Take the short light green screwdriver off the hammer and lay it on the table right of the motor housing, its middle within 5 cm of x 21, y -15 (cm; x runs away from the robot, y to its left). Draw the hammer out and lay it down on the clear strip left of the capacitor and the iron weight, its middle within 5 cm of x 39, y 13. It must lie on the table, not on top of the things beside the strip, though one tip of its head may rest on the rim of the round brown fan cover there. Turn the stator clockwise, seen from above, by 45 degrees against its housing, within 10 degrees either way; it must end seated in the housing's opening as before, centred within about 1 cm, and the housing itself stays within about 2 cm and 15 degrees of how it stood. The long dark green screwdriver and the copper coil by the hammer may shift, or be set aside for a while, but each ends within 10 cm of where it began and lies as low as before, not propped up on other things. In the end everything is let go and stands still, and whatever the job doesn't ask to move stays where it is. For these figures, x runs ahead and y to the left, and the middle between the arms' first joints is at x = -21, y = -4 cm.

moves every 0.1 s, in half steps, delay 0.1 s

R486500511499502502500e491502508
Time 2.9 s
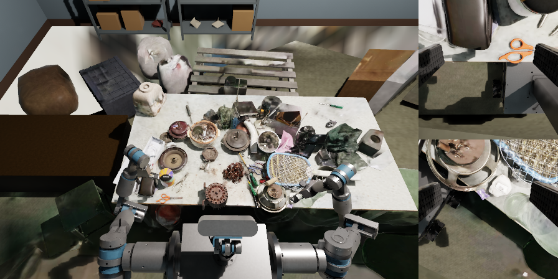C556 R613790367495597525580489559093e654765325 L412802386500600500600500498093e393771341

R452502536497508510500e466506532
R407502567497514518500e433508557
R370502587497518518500e405504576
R345500594494520515500e381492584
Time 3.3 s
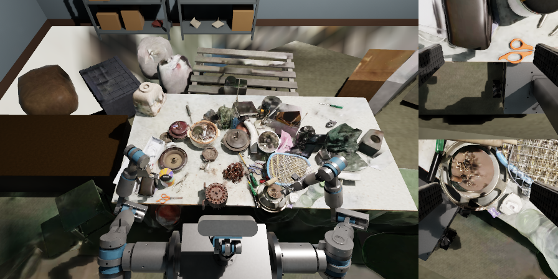C556 R599790377489596524586498551093e644766333 L412802386500600500600500498093e393771341

R338502590493520508500e369482583
R344498577498518501500e373472569
R364496560502516494500e384468553
R393496544504512493500e406470537
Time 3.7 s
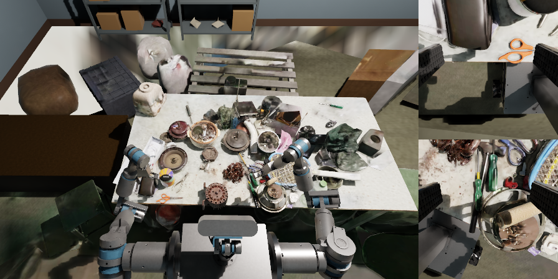C556 R566791396487597522593504537093e619763348 L412802386500600500600500498093e393771341

R439498524504506495500e446482520
R479498508e479492508
hold
hold
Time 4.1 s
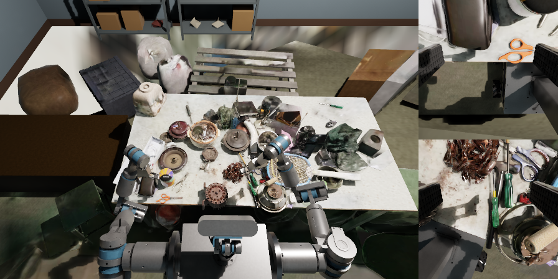C556 R554790400491597524594501534093e607759353 L412802386500600500600500498093e393771341

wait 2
R499508512498498501500e502500501
R493536544496496505500e507504498
R495570580496496507500e514510494
R510598601494496507500e517512492
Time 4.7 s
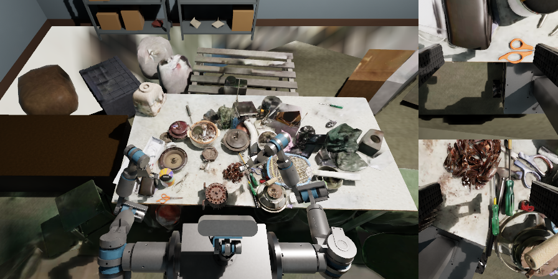C556 R553798410487597522593504536093e609760352 L412802386500600500600500498093e393771341

R526606602496498505500e517512491
R539602587e515512490
R530566553e510508493
R515528519e507504496
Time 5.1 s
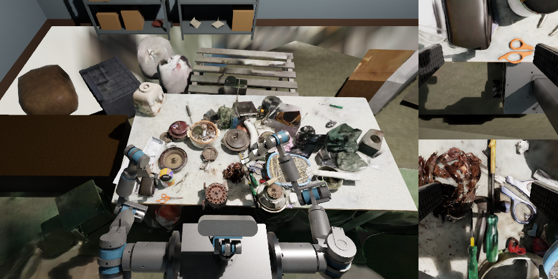C556 R559816426485597520593507537093e611762351 L412802386500600500600500498093e393771341

R503506503
hold
hold
hold
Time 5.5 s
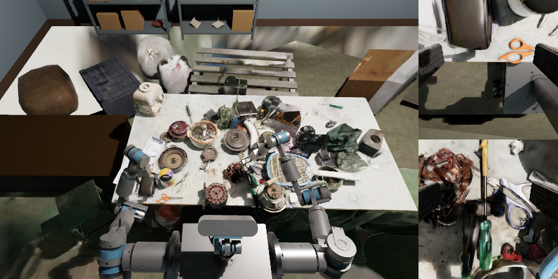C556 R560819428485597520593507537093e612762351 L412802386500600500600500498093e393771341

R498502499500500500460
R498506499500500500460
R498508499500500500460
R496510499500502500460e484516489
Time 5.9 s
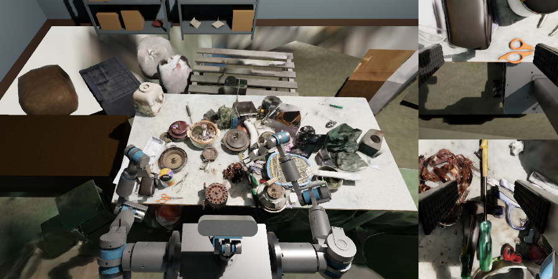C556 R560819428485597521593507537055e611763350 L412802386500600500600500498093e393771341

R496510499500502500471e481518488
R495510496499500502484
R496510499
R496510499500502500500
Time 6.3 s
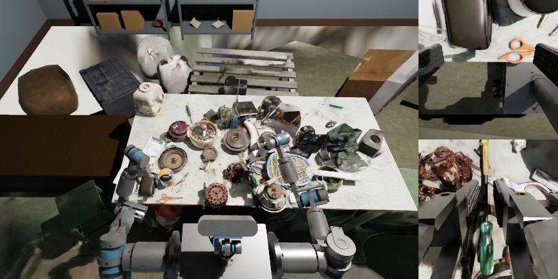C556 R559821428485597520593507536017e609765349 L412802386500600500600500498093e393771341

R498516499e484516489
R500524500e484518485
R499524498
R498522499
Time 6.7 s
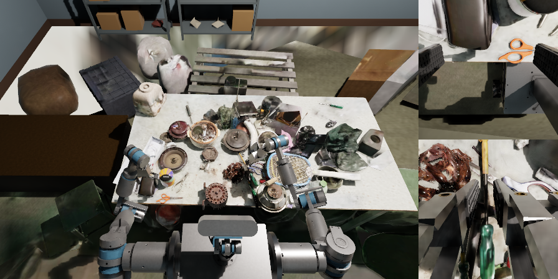C556 R559825428485597521593507535017e607767347 L412802386500600500600500498093e393771341

R500520500
R500512500
R500510500
R500514500e486512490
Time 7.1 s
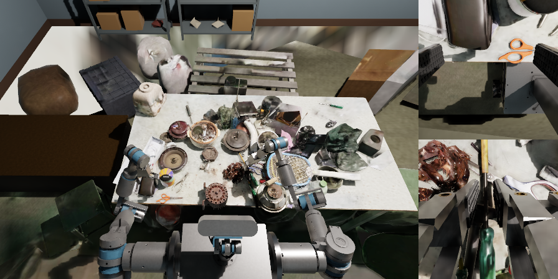C556 R559828428484597521593508535017e607769346 L412802386500600500600500498093e393771341

R501516498e485514487
R499510498
R500506500
R500506500
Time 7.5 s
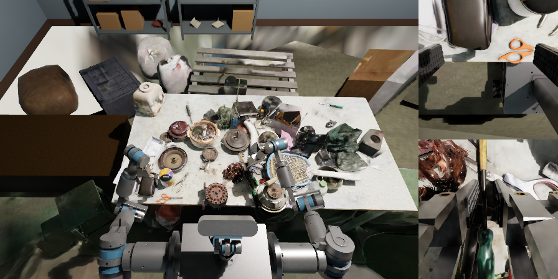C556 R559831427485597521593507535017e605770344 L412802386500600500600500498093e393771341

R500506500500500500483
R500502500500500500483
R500500500500500500493
hold
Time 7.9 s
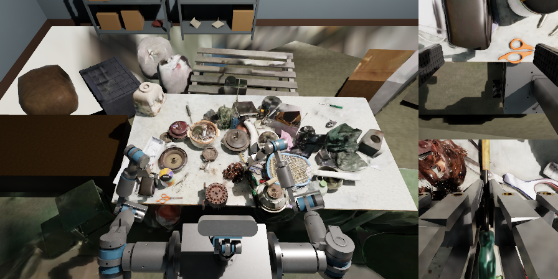C556 R559831428485597521593507535005e605770344 L412802386500600500600500498093e393771341

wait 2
R501494498498500499496
R501486498494500498496
R501478496491498495496
R502470494489498495496e472470523
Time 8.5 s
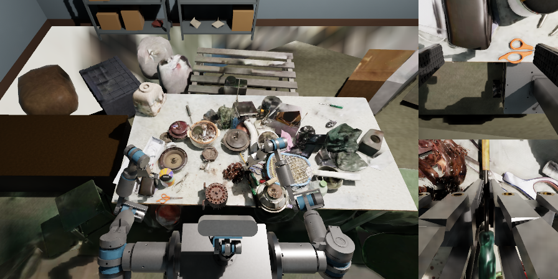C556 R559830427486597518593507535005e604768346 L412802386500600500600500498093e393771341

R499480496e478486510
R496492499
hold
hold
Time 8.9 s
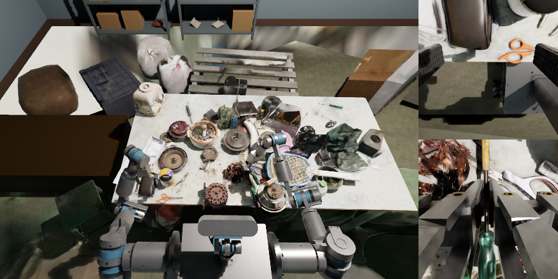C556 R559826427487598514593507536005e601764349 L412802386500600500600500498093e393771341

hold
R497500512503486497496
R494500521504472493496
R493498525504468493496
R491498524504468493496
R491500524506472493496
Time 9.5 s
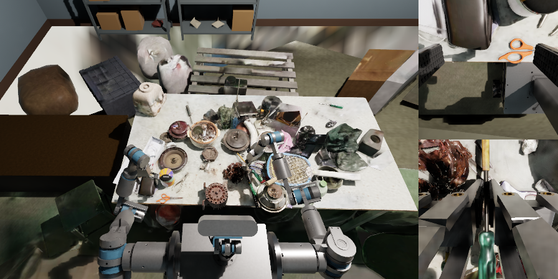C556 R559827430490599513584502554005e599761351 L412802386500600500600500498093e393771341

R488498526508474494496e479492502
R489498524508474494496e475494501
R487500521508474494496
R487502521508474494496
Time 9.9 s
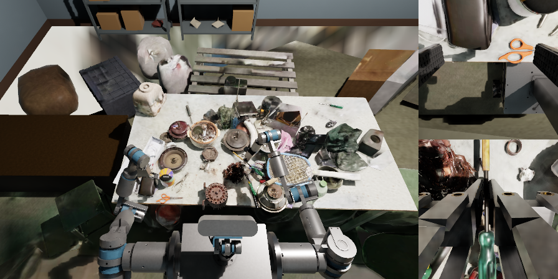C556 R556827435491598517571495571005e596759352 L412802386500600500600500498093e393771341

R487502521508472494496
R489502517510470495496
R489500516510468495496
R489502516510466495496e492508493
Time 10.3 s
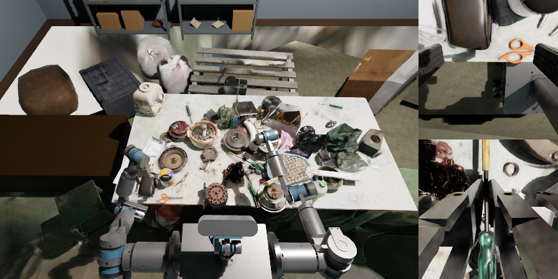C556 R553827439491597521552486584005e595758353 L412802386500600500600500498093e393771341

R490504514509466497496e492512491
R495506511507466498496
R496504507506466500496
R496502505506466500496
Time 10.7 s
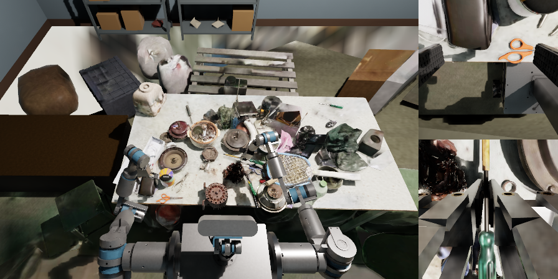C556 R551828442487596525527480594005e595760352 L412802386500600500600500498093e393771341

R499504502506466502496
R499504502506466502496
R502506501504466501496e504506495
R502510501503474503496e497506495
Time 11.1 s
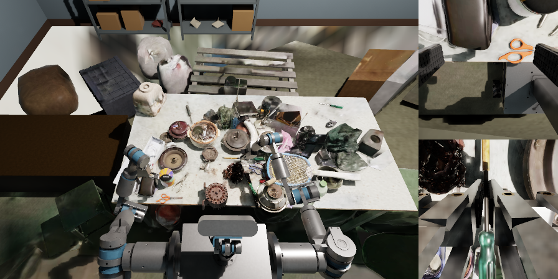C556 R551828442480595524501475597005e598762351 L412802386500600500600500498093e393771341

R502518501501482504496
R504522499501486504496
R508522500501492504496
R504512499
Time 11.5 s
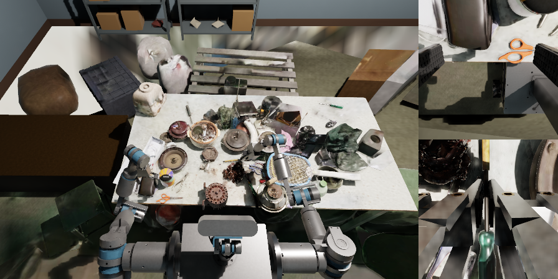C556 R551832442474594522488474596005e599762350 L412802386500600500600500498093e393771341

R502504501
R500502500500500500514
R500500500500500500511
R500500500500500500508
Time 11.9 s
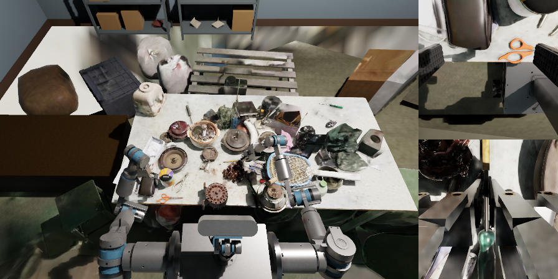C556 R552834442473594522487474596010e600763350 L412802386500600500600500498093e393771341

hold
hold
hold
R499482496
